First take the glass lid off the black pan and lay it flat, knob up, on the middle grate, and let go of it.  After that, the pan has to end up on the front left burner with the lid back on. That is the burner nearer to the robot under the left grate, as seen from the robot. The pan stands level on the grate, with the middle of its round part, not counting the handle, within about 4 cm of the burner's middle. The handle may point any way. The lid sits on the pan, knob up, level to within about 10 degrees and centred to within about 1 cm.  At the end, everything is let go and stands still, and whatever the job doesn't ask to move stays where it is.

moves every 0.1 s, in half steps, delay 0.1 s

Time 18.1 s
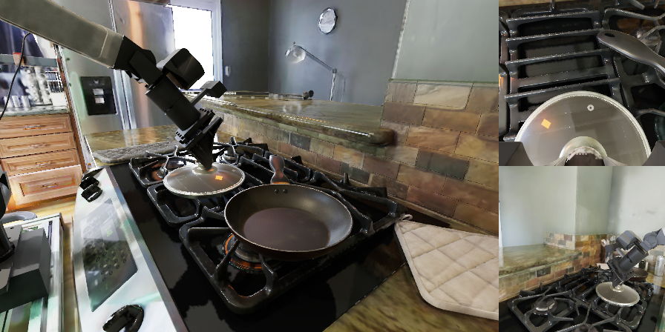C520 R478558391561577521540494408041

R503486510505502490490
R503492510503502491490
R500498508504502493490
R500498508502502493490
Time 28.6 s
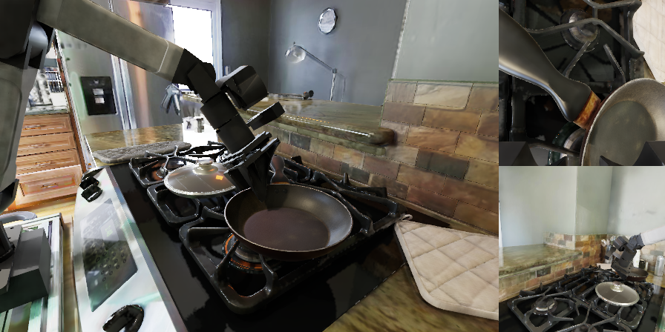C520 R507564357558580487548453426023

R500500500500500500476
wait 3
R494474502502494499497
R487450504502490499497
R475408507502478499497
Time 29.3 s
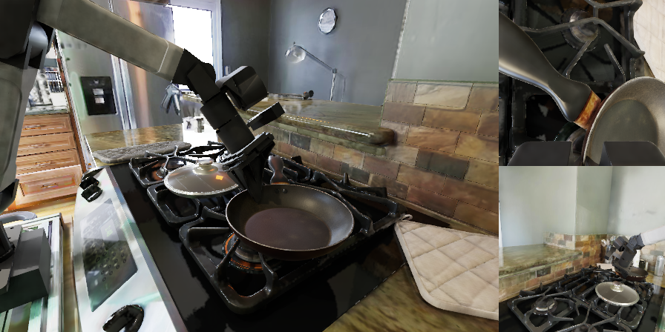C520 R507564357558580487549453427003

R462366511502468499497
R441342534505460496497
R463354532505468488497
R460346549506466479497
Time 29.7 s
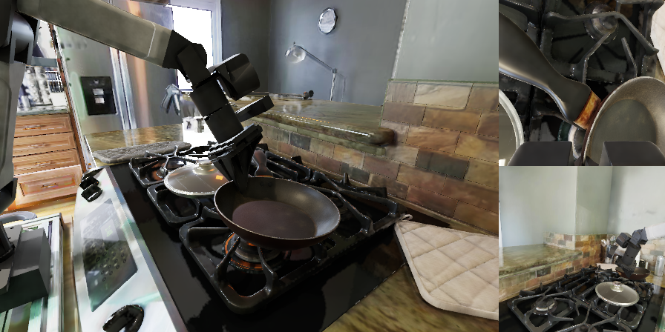C520 R497556359550586494563459435003

R460370564508468477497
R453390572508470477497
R447404576508474477497
R463424552506482479497
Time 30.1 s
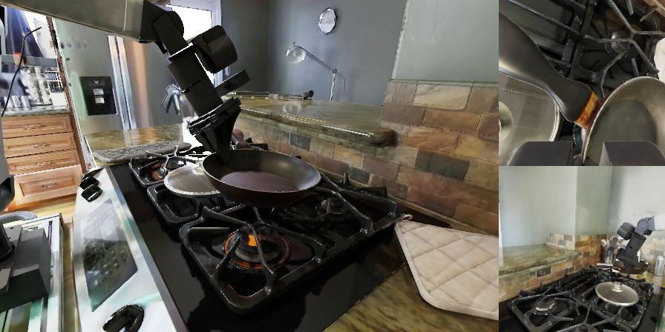C520 R489546370553585504572458445003

R459440545506486484497
R457448546506488484497
R447448553508486483497
R460442547509490481497
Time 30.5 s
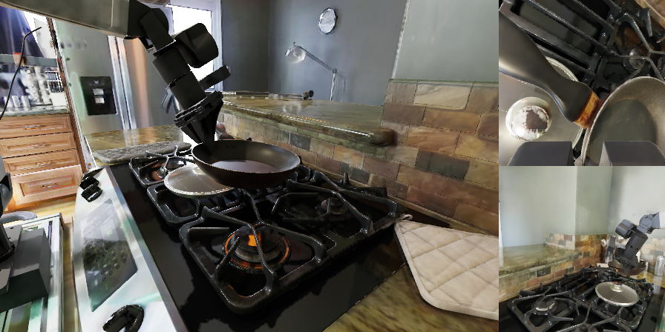C520 R480547378550586509579459454003

R462436549510490478497
R464436548512492478497
R457440552510492478497
R469442543510494478497
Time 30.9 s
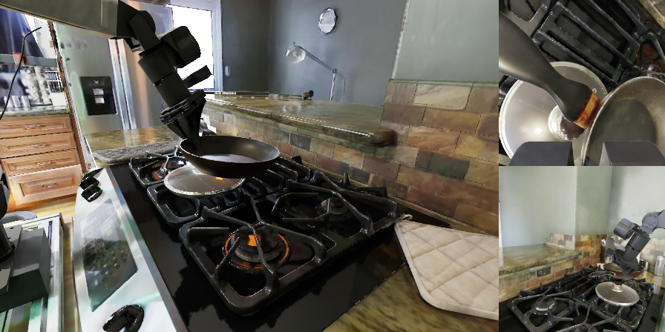C520 R471546387549586514583459462003

R467442545511494480497
R463444544511494480497
R456442550511494480497
R466442539513496480497
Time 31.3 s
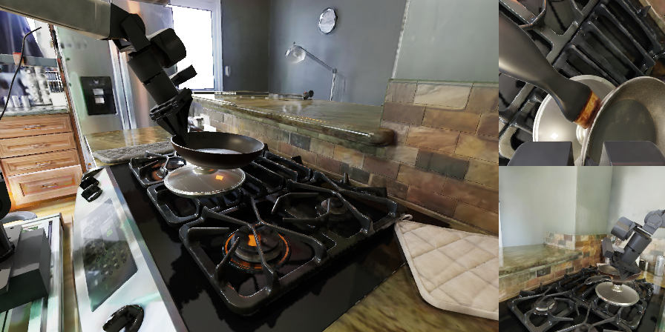C520 R462546396548586519586459470003

R464444542513496481497
R464444542513496481497
R458444550513494481497
R467444543513496481497
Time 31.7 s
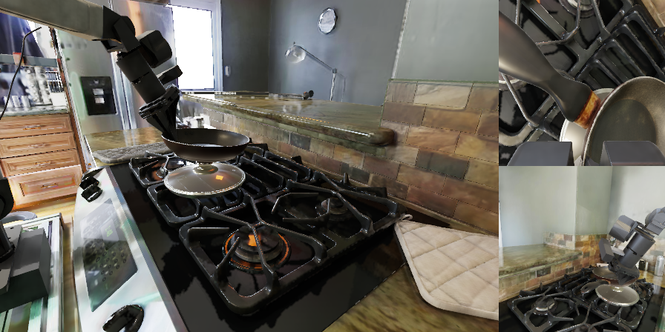C520 R454546405546586523588459477003

R466444548516494483497
R469444549514496483497
R461444557514494483497
R473444550514496483497
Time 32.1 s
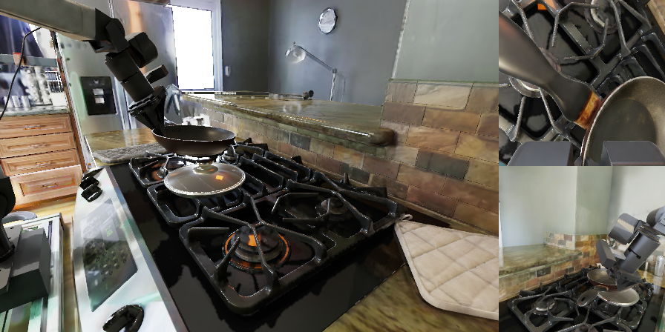C520 R446546411544586526590459484003

R473444558516496485497
R474446566516496485497
R468448574516494485497
R476448566516494485497
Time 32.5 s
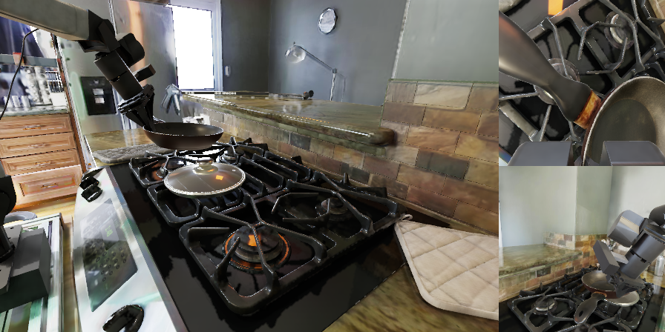C520 R436546419542586530591458493003

R472450567517494487497
R472452569517494487497
R464454577517492487497
R472454567519494488497
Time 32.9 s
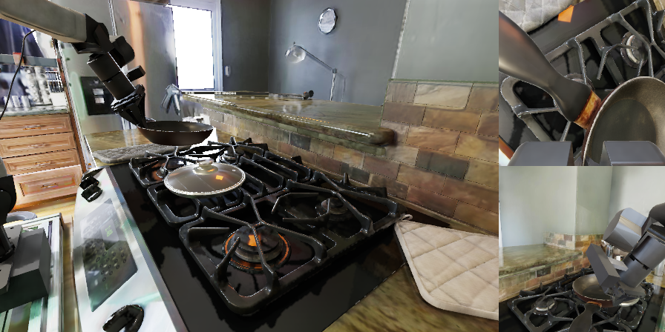C520 R428547428539586534591458501003

R472472560519496488497
R478488559519498488497
R476502566522496489497
R483522557522498489497
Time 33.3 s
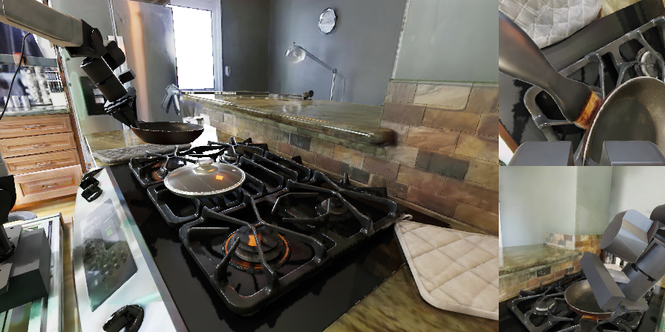C520 R420550433537586536590458508003

R494530543520502490497
R508526533520506490497
R515502535522508489497
R513490538526508488497
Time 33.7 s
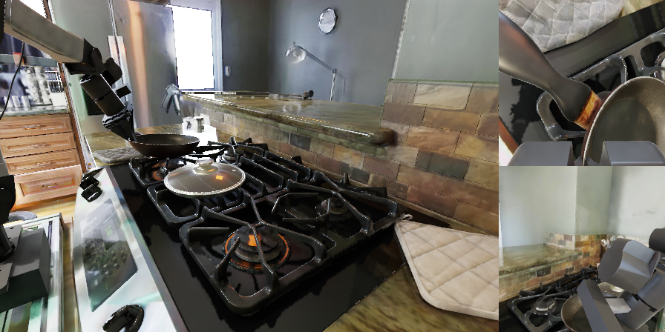C520 R417561433536587535590458511003

R514484540526508488497
R515486537526508488497
R512488532522506491497
R511484530521506492497
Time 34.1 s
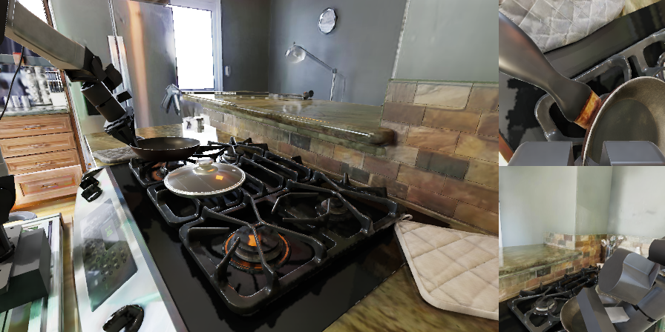C520 R418563435538584538589456508003

R509486524517506495497
R506490519515504495497
R505496517513504496497
R506500513512504497497
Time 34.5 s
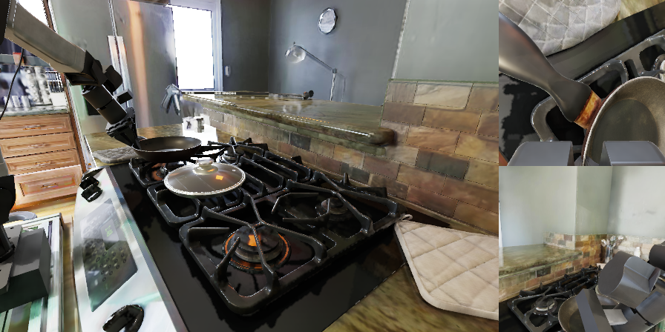C520 R419564436540582541589454506003

R503496510510504497497
R502494508508504498497
R500492506506502498497
R500492506506502498497
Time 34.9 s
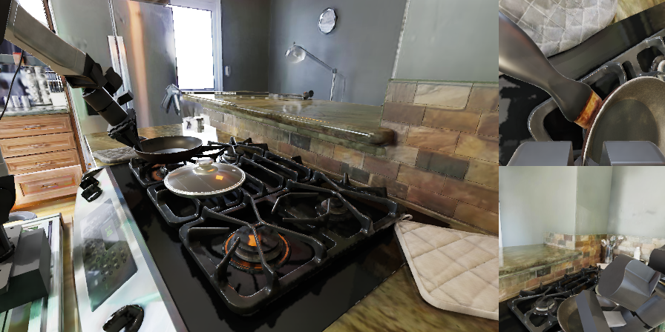C520 R420564437541581542588453505003

R500492506506502498497
R500492506506502498497
R500492506
R500492506
R499492504
R499492504
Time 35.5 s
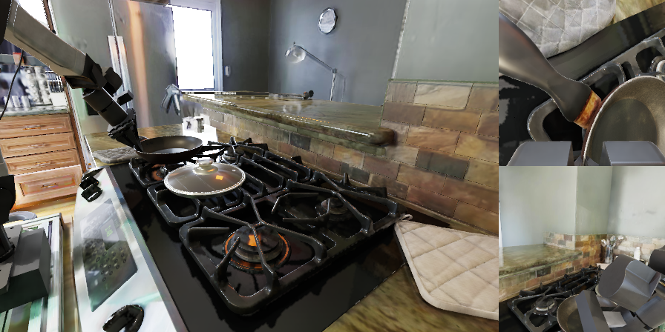C520 R420564437541581542588453504003

R499492502
R499492502
R501492502
R501492502
R501492502
R501492502
R501492502
R501492502
R501494502
R501494502
R501494502
R501494502
R501494502
R501494502
R501494504
R501496504
R501496504
R501496504500500500535
R501496504500500500535
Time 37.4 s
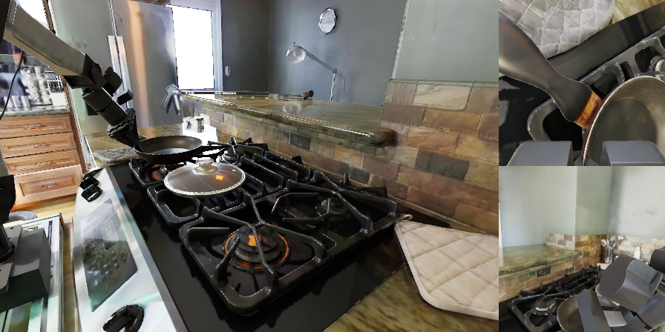C520 R419564437541580543588453503006

R501498502500500500529
R499508498496500501507
R499514496494500502500
R499514496492500502500
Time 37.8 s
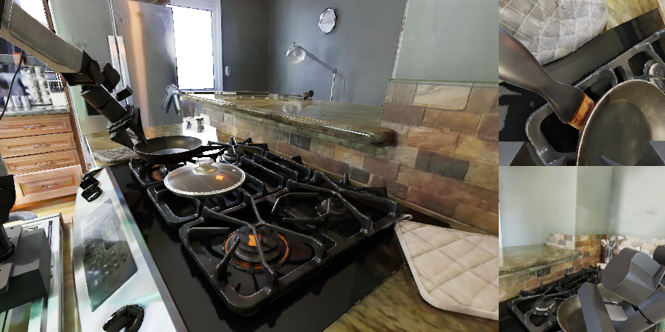C520 R420561438542579546588452502038

R499514496492500502500
R498514494492500502500
R492498488496496501500
R485480484502494501500
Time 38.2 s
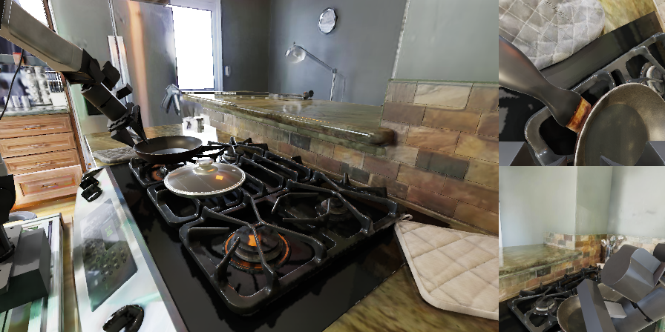C520 R420560439542578546588452501038

R475442480513488502500
R465404475526482503500
R479396463531486506500
R492412452529492508500
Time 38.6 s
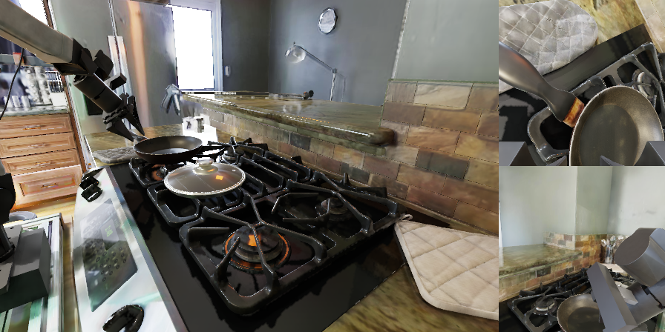C520 R417546438540571558588452498038

R520458442519508513536
R543494433508522519536
R560516428504532522524
R561524424503536524500
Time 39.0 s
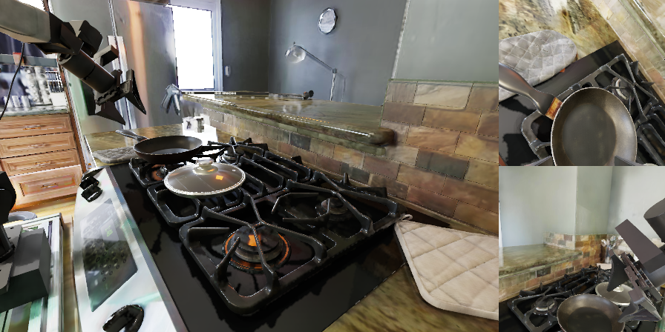C520 R424537431544565562588456484075

R541524434502528522500
R540522436504526522500
R542522438507528523500
R535524442504524522500
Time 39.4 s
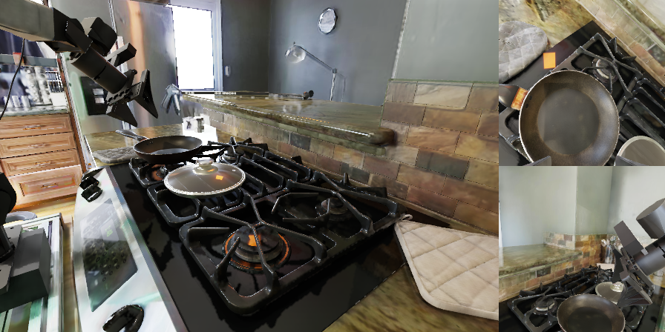C520 R435538422549566556587463467074

R539522441506526521500
R538524439507526523500
R532524445506524521500
R535522442507526523500
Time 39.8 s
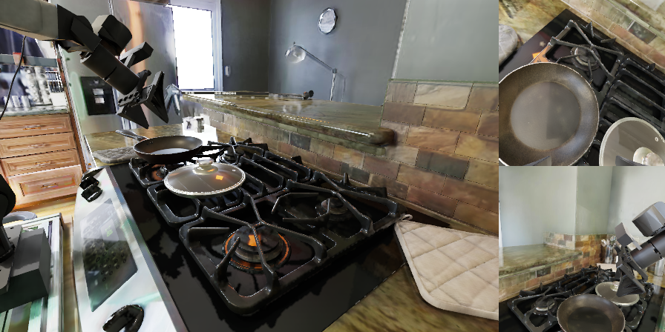C520 R446538414554567550582470451074

R535522442509526524500
R528522446509522522500
R534520444509526522500
R534518446509526522500
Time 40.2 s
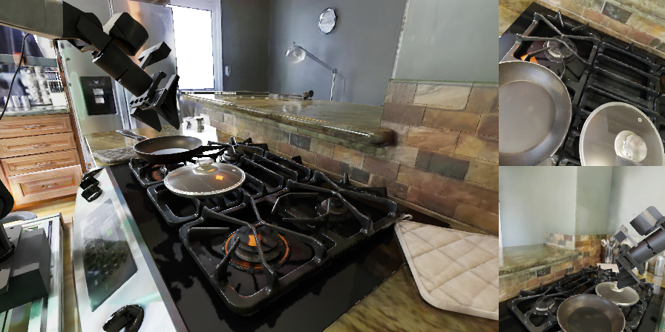C520 R454539406557569545575478438074

R528518454508524521500
R535516454510524520500
R533514463511522522500
R537512464511524522500
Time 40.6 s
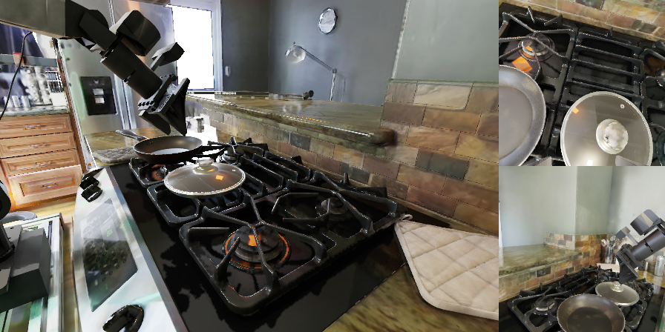C520 R462541397559571538566486426074

R523510479509516516500
R512510484508512514500
R509510487508510514500
R514510483506512515500
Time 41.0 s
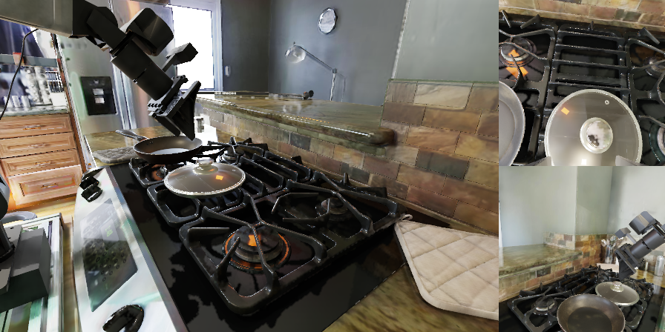C520 R467541393559573535559491420074

R516510483506510513500
R511510486506508513500
R505510490506506513500
R505508490506506513500
